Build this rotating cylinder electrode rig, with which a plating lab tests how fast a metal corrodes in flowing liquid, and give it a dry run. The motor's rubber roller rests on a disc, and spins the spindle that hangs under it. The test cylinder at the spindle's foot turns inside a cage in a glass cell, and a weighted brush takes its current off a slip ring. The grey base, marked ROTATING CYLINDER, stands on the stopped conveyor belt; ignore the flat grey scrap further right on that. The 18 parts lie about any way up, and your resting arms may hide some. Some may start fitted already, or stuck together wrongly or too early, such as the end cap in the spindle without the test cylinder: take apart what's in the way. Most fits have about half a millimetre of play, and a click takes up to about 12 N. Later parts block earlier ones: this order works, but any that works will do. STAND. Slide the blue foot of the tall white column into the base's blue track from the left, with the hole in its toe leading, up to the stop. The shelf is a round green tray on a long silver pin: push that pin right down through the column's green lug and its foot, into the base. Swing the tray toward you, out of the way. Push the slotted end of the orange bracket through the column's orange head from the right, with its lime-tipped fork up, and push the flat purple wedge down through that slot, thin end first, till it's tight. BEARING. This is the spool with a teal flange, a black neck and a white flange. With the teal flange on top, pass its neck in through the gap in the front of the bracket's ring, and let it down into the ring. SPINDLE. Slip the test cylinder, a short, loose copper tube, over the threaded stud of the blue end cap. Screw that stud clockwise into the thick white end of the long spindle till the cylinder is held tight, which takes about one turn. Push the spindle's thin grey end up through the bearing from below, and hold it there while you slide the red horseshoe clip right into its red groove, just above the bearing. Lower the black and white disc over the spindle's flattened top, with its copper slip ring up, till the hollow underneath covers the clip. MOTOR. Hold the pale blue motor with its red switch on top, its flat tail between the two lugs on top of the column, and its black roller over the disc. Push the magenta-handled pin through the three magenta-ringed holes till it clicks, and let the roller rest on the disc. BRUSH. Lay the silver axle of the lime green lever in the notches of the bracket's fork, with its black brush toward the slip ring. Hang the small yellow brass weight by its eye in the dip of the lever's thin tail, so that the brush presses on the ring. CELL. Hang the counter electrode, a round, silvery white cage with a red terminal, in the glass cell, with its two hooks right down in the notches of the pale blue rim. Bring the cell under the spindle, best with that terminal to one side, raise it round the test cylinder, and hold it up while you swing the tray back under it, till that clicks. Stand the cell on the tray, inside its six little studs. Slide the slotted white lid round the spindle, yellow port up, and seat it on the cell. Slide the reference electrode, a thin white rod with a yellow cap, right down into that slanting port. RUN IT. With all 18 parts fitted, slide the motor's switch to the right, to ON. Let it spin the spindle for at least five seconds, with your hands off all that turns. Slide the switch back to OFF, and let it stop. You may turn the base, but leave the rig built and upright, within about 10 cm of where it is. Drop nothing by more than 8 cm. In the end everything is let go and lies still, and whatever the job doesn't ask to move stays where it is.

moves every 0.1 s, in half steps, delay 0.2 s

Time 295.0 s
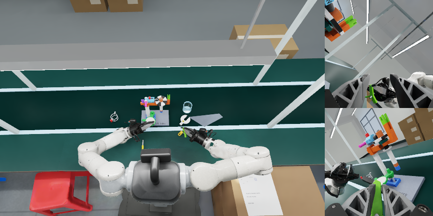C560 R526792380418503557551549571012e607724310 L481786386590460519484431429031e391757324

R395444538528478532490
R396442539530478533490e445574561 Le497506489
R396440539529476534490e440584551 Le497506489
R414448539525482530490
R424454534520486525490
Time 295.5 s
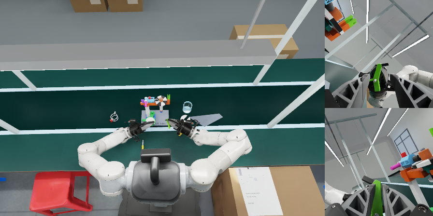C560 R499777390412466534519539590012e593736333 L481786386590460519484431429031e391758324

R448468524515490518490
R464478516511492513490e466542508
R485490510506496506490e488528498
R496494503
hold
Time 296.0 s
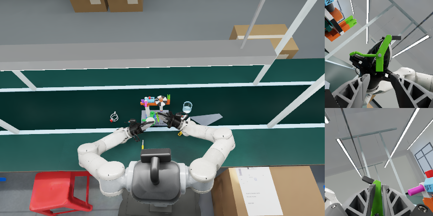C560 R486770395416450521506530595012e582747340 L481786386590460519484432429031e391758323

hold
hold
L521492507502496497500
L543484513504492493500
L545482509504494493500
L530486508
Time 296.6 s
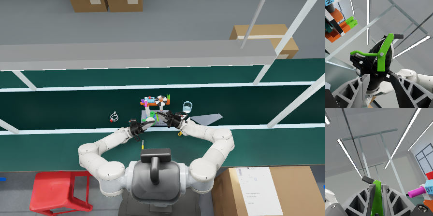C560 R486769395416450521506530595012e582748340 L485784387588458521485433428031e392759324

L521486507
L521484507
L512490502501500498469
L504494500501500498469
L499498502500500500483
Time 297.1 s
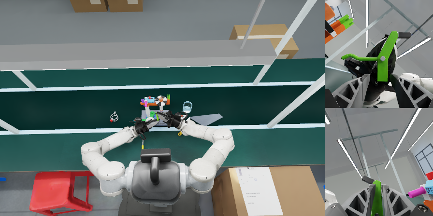C560 R486769395416450521506530595012e582748340 L491782388588457521485433427017e395760326

L501500503500498500487
L501500503500498500487
L499500502500500500488
hold
hold
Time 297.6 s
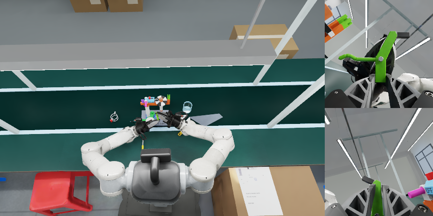C560 R486769395416450521506530595012e582748340 L491781388588457521485433427013e395760326

hold
hold
R500500500500500500520
R500500500500500500520
R499500502500500500515
R499502502
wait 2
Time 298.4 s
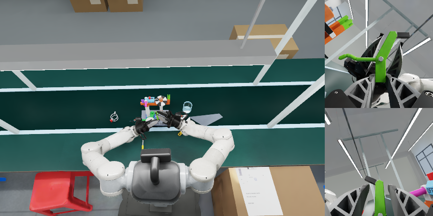C560 R486769395416450520506530595031e582748339 L491782389588457522485433427013e395760326

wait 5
R521512496
R543524489
R556532490
R553532491e520528463
R531520497e513522473
R513506501
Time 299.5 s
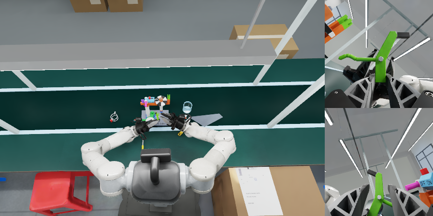C560 R495775392416450520505529595031e584750337 L491781388588457521485433427013e395760326

hold
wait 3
R515498515503504495507 L498490495507502504490
R528496532505506487507 L496478491516504509490
R545496548510510478514 L494466490524506514490
R550496555512510475511 L494462485528508516490
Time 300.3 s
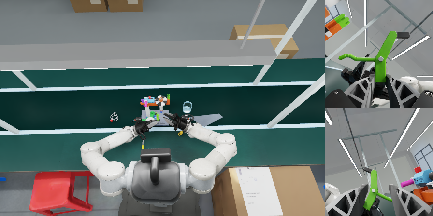C560 R499775395414453522509528596037e587750334 L491780387589458517485437424013e393758326

R567494574516514468523e520474493 L492448482537512520490
R581492588520518461518e520472493 L490438476543514526490
R581488588518520467514 L489430475547514526490
R567490574516514470505 L490434472547516526490
R547494551510510478500 L492440477547516526490
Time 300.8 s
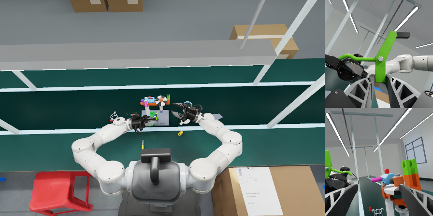C560 R516774413407476529527509596066e591743333 L488767381597476495486464408013e386746326

R533494539506508485500 L493442484548514524490
R515500518504502493500 L494450490549514523490
R505500507 L497454494550514521490
L498458495550512521490
L497460496552512522490
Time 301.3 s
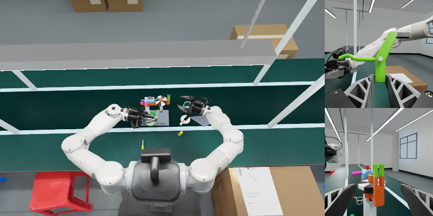C560 R523774421406485532532500595068e591740335 L486755376597506477477502403013e382733326

L498462499552512522490
L500462500550514521490
L501466503550512521490
L503468506552512522490
L506472510552510522490
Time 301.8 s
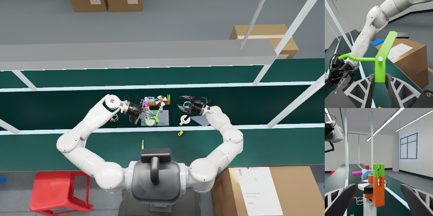C560 R523774421406485532532500595068e591740335 L486747376589538476462538416013e382723326

L509474512552510522490
L510476515552510522490e507456504
L510476515552510522490e507456504
L511480517551510524490
L512482520549508523490
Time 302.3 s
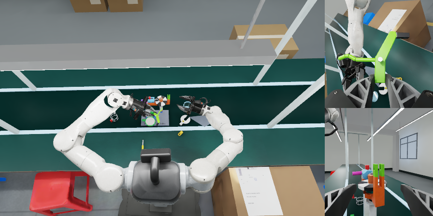C560 R523774421406485532532500595068e591740335 L487742381576564494444562444013e383715328

L514482524549506523490
L515484527550506525490
L519488531550504525490
L520492538550500525490
L520496538547500526490
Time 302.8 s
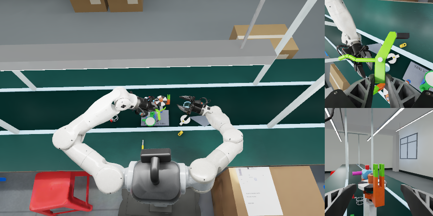C560 R523774421406485532532500595068e591740335 L489739389560576525427564477013e386707330

L522496539549500527490
L523500545549498527490
L525504546547496526490
L528508552545492525490e555462533
L529514559546490528490e571458537
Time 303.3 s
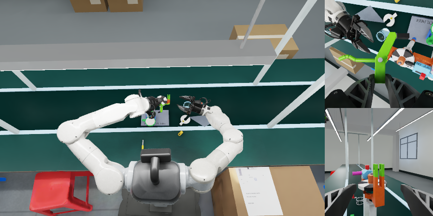C560 R523774421406485532532500595068e591740335 L494738402539569561413549501013e396700336

L531516568546486528490
L530520574545482527490
L529522576545482527490
L527522579545482527490
L519534561532484520490
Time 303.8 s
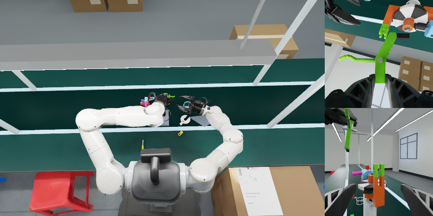C560 R523774421406485532532500595068e591740335 L502742420514542590403524504013e416694346

L512544545524488514490
L505528523512494507490e549504507
L500510509e519492499
L500492504
hold
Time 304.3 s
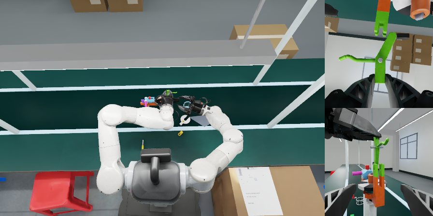C560 R523774421406485532532500595068e591740335 L505749429503526597401513500013e435695352

hold
hold
L501500503493498501490
L503502504488494500490
L503498502493496501490
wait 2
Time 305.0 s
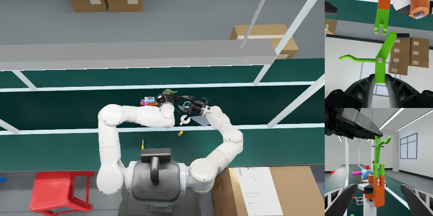C560 R523774421406485532532500595068e591740335 L506749429501531595401512497013e435695352

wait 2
L500500500499500497490
L500502500
L500506500
L502508501
L502510501
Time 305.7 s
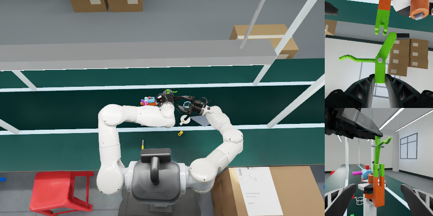C560 R523774421406485532532500595068e591740335 L506749429501532595401513496013e436695352

L502508501
L500510500e511492497
L500510500e511492497
L501506503
L501506503
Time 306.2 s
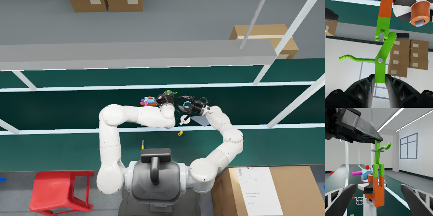C560 R523774421406485532532500595068e591740335 L506752429501532595401513496013e437695352

L500508500
L500510500
L500512500
L502508501
L502508501
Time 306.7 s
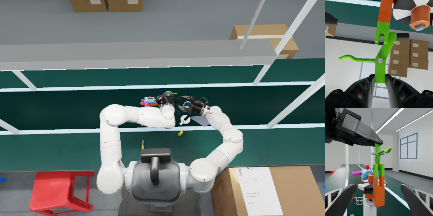C560 R523774421406485532532500595068e591740335 L506754429501532595401513496013e438696352

L501510503
L499510502
L500508500e508496498
L502508501e510496499
L501506503
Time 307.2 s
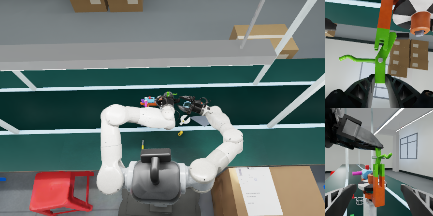C560 R523774421406485532532500595068e591740335 L506756429501532595401513496013e439697353

L499508502
L500510500
L502508501
L502508501
L500510500
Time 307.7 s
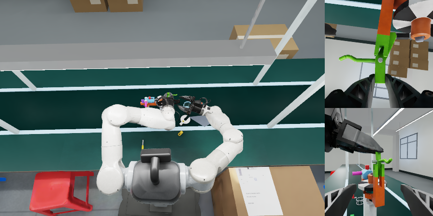C560 R523774421406485532532500595068e591740335 L506758429501532595401513496013e440697353

L499510502
L499510502
L502508501
L500510500
L500512500
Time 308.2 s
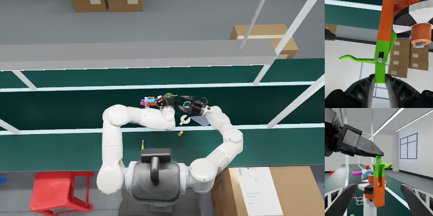C560 R523774421406485532532500595068e591740335 L507760430501531595401513496013e441698353

L500510500
L500506500
hold
hold
hold
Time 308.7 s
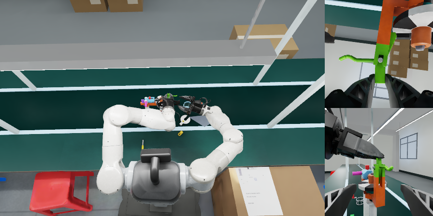C560 R523774421406485532532500595068e591740335 L507761430501531595401513496013e441699353

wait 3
L500500500500500500514
L500500500500500500512
L500500500500500500509
hold
hold
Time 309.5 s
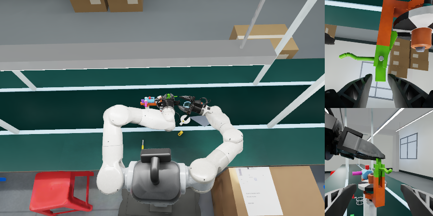C560 R523774421406485532532500595068e591740335 L507762430501532595401513497024e441698353

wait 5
R501510494503500490500 L499490472
R502520488505498482500 L499482444499498497500
R507526483507494474500 L506486444493496476500
R505532482509494471500 L508496456488494457500
R508542477512492461495 L505504471487492449500
R509552468515490451495 L507508479486492447500
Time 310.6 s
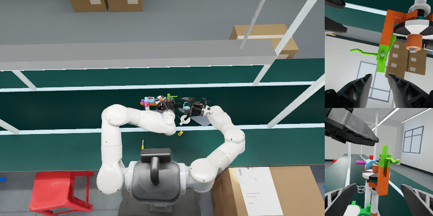C560 R524780418404500529529490595068e593736334 L507759420503535594405529492024e437699353

R510552469518490451493 L506510485484492446500
R509552468515490451495 L505510487486492447500
R507554467515490451493 L505510487486490447500
R507552467516488450495e520478477 L507512488486490447500
R507552467515488451494e518482476 L508510490486492447500
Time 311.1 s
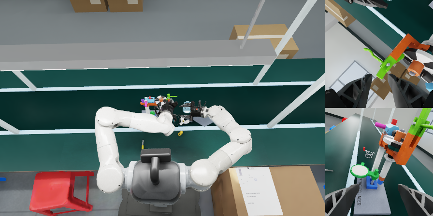C560 R526795410411540523509467594058e598727330 L508761416514542589431569478024e424715354

R506546469517490452500 L503518490482492446500
R505550466517490452494 L504510493484490446507
R503550465517488452495 L504512493486490447507e488638452
R506552464515488451494 L505514491486490447510
R506552464515488451500 L504512493484490446507
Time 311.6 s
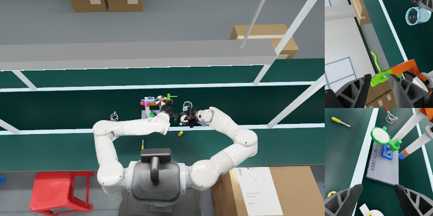C560 R529811402436573524481455587048e600723327 L510764415528542586473590465030e416746347

R503554465515488451495 L503510495484490446511
R502554464515488451500 L504510493486490447508e526608421
R502554463515488451500 L504510493486492447511e538604411
R503556461514488450500 L502512492486490447507
R502550464513488457500 L500510496486490447511
